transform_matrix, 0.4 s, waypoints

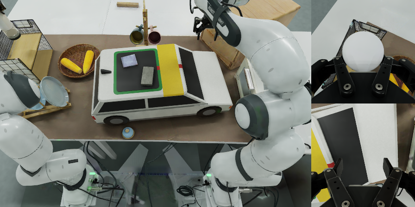R 553 -261 351, -2 1 -100, -8 -100 -1, 73. L 668 741 401, 52 26 -81, 46 -89 1, 62. Camera -130 -46 979, 48 2 -88, 1 -100 -2
right matrix: 0.997 -0.078 -0.020 0.553 -0.078 -0.997 0.008 -0.261 -0.020 -0.007 -1.000 0.351; gripper: 0.073
left matrix: 0.720 0.460 0.520 0.668 0.377 -0.888 0.263 0.741 0.583 0.007 -0.813 0.401; gripper: 0.062

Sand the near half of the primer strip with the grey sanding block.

right matrix: 0.996 -0.089 -0.002 0.515 -0.089 -0.996 0.013 -0.194 -0.003 -0.012 -1.000 0.338; gripper: 0.072
left matrix: 0.765 0.371 0.527 0.634 0.303 -0.929 0.215 0.673 0.569 -0.005 -0.822 0.422; gripper: 0.022
